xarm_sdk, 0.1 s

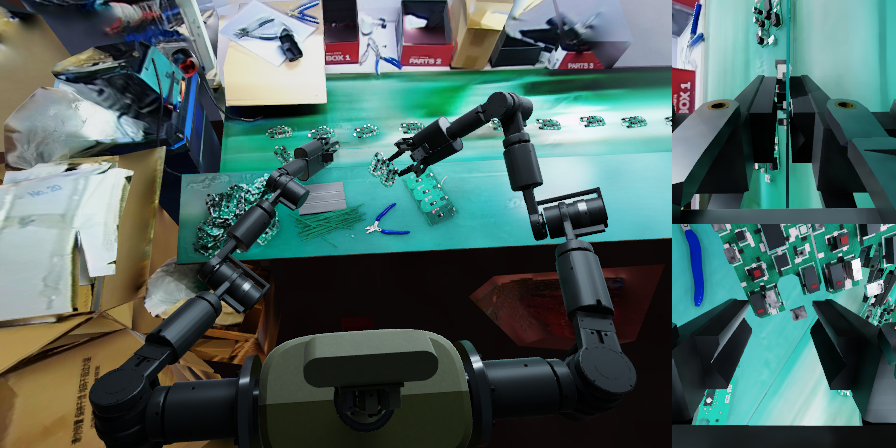R 611 -173 145, 9 54 -84, 74 53 42, 38. L 757 6 39, 66 -47 -58, -66 0 -75, 7. Camera -8 44 1184, 40 -3 -92, -6 -100 0
right.set_servo_cartesian([610.9, -173.0, 145.5, 153.3, -20.7, 135.8])
right.set_gripper_position(416)
left.set_servo_cartesian([757.0, 6.1, 38.9, -127.5, -18.2, -112.1])
left.set_gripper_position(79)

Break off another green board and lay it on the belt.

right.set_servo_cartesian([610.9, -173.0, 145.4, 153.3, -20.7, 135.8])
right.set_gripper_position(354)
left.set_servo_cartesian([757.0, 6.8, 37.9, -127.6, -18.3, -112.1])
left.set_gripper_position(519)
